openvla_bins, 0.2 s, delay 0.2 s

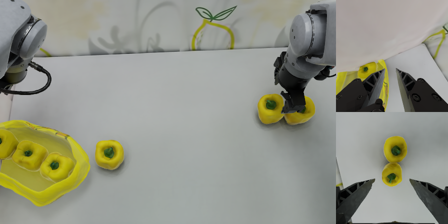R 282 -38 818, 0 44 90, 5 90 -44, 81. L -372 -55 771, -43 37 82, 32 -79 52, 25. Camera 833, 0 -43 -90

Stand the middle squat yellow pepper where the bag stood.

127 137 146 128 128 128 252 128 128 128 128 128 128 79
